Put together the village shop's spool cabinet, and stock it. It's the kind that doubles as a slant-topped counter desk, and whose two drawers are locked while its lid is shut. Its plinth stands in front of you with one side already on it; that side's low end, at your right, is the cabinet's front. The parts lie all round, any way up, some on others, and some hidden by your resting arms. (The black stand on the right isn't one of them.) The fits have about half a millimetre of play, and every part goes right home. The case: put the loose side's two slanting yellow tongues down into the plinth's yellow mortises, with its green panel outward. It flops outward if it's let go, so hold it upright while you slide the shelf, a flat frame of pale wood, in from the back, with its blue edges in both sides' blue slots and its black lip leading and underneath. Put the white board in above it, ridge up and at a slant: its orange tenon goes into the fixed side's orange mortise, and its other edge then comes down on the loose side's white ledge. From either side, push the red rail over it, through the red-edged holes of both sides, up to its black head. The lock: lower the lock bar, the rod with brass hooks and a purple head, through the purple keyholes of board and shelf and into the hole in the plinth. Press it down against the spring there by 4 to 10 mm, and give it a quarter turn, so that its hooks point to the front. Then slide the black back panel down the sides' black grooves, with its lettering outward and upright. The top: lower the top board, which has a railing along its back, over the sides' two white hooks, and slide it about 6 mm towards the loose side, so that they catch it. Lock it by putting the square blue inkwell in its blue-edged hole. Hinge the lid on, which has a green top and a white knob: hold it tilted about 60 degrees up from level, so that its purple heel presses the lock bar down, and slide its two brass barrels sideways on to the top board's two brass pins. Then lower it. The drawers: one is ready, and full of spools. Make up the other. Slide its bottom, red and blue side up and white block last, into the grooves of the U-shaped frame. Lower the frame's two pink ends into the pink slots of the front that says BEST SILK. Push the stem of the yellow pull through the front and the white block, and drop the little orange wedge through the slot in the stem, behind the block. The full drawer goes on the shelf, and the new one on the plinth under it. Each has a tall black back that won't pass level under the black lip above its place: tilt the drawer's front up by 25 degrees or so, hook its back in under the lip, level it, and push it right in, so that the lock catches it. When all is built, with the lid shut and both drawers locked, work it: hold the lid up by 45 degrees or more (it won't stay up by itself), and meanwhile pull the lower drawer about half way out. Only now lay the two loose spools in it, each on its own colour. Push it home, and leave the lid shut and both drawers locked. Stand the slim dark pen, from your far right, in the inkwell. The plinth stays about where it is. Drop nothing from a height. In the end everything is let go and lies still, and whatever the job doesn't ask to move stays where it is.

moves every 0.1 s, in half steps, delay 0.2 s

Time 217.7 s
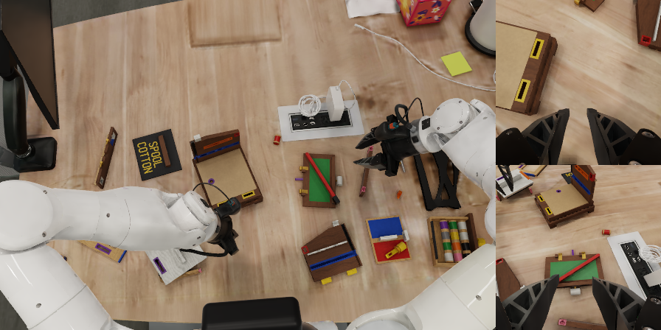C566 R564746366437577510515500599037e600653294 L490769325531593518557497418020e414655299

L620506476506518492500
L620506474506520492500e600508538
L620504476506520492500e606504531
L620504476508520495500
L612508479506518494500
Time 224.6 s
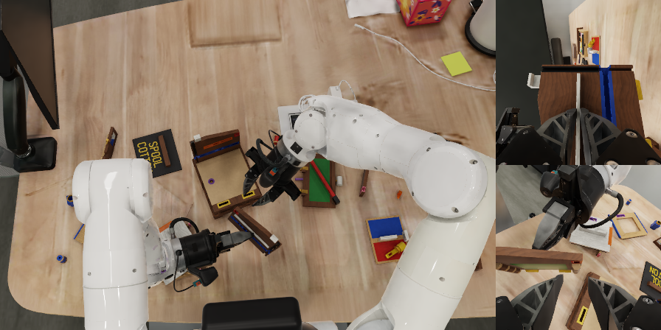C566 R499742337447578466428481567028e573645308 L500753320593520531478597505004e446664313

R475544480
R481530485
R487524487
R492514494500500498473
R496506496498500498473
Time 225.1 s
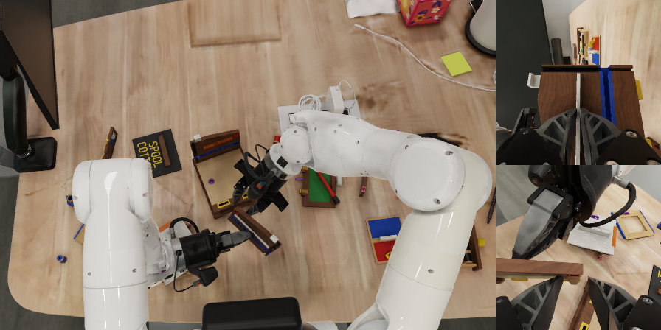C566 R492752334448578467428480566028e568649312 L500753320593520531478597505004e446664313

R498502500500500500486
R498502500500500500488
R498502500500500500488
R498500500500500500488
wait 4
L500500500500500500514
L500500500500500500511
L500500502500500500507
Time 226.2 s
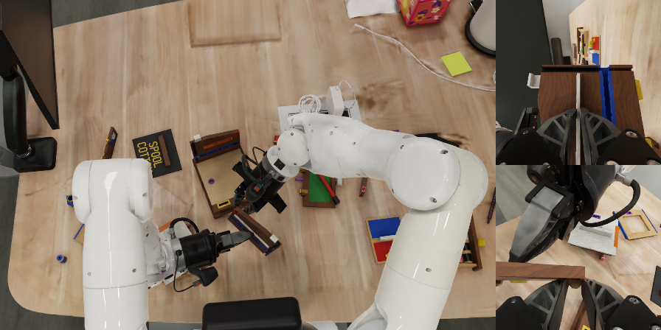C566 R492753333448579467428481566013e567649312 L500753320593520531478597505005e446664313

hold
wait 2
L471496490
L443490482
L437490484e431488488
L447488489e427486483
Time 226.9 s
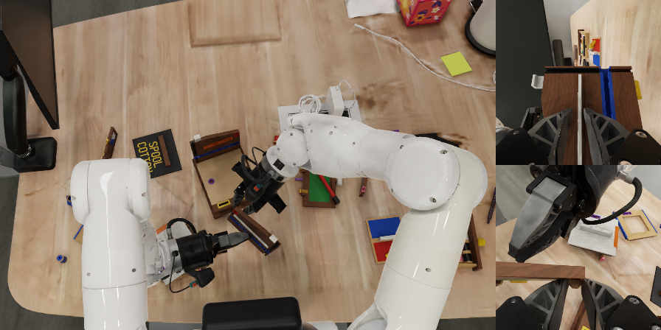C566 R491753333448579467428481566013e567649312 L497752318594519529478597505013e445663313

L468494498
L486498503
hold
hold
hold
